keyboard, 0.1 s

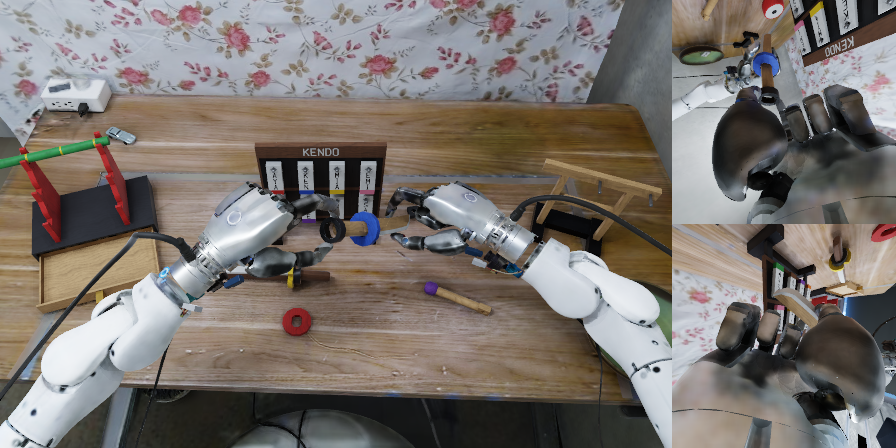R 94 693 482, -89 45 3, 21 48 -85, 24, tips 31 -142 244, 31 -176 244, 29 -143 144, 51 -138 138, 63 -148 117. L -10 593 403, 75 57 34, 20 -68 70, 32, tips -45 149 229, -44 194 230, -14 157 133, 6 160 130, 24 168 117. Camera 877, 0 82 57, 100 0 0

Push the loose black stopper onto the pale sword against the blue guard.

R> x19 L> d1 f1 w1 x16
